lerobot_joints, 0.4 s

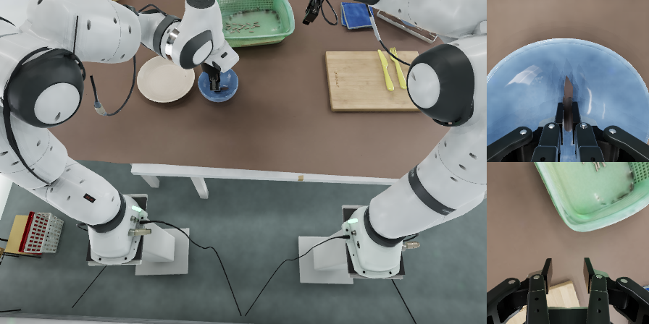R joints 21 10 -3 -107 9 126 -61, 600 -173 173, 11 17 -98, 97 -24 7, 40. L joints -31 4 -9 -133 -3 138 52, 418 110 30, -2 -3 -100, -100 -8 3, 11. Camera -199 -11 923, 37 2 -93, 5 -100 0
{"right_j1.pos": 21.4, "right_j2.pos": 9.9, "right_j3.pos": -3.4, "right_j4.pos": -106.9, "right_j5.pos": 8.7, "right_j6.pos": 126.5, "right_j7.pos": -61.3, "right_grip.pos": 46, "left_j1.pos": -30.8, "left_j2.pos": 4.1, "left_j3.pos": -8.7, "left_j4.pos": -133.3, "left_j5.pos": -2.8, "left_j6.pos": 138.0, "left_j7.pos": 51.8, "left_grip.pos": 12}

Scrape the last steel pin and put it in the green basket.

{"right_j1.pos": 21.6, "right_j2.pos": 7.1, "right_j3.pos": -3.6, "right_j4.pos": -109.3, "right_j5.pos": 7.9, "right_j6.pos": 124.3, "right_j7.pos": -59.6, "right_grip.pos": 46, "left_j1.pos": -31.3, "left_j2.pos": 4.7, "left_j3.pos": -8.5, "left_j4.pos": -133.0, "left_j5.pos": 1.1, "left_j6.pos": 138.2, "left_j7.pos": 48.1, "left_grip.pos": 25}
